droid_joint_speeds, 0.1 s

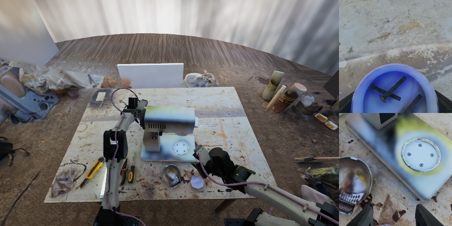R joints 42 67 40 -12 -3 -3, 253 -70 179, 53 55 -64, 72 -69 0, 36. L joints -2 150 130 -27 13 13, 661 254 78, 66 -24 -71, -34 -94 0, 61. Camera -86 46 924, 66 2 -75, 2 -100 -1

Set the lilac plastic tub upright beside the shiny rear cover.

[0.00, 0.00, 0.00, 0.00, 0.00, 0.00, 0.60, 0.03, -0.18, -0.23, 0.06, 0.02, 0.02, 0.37]
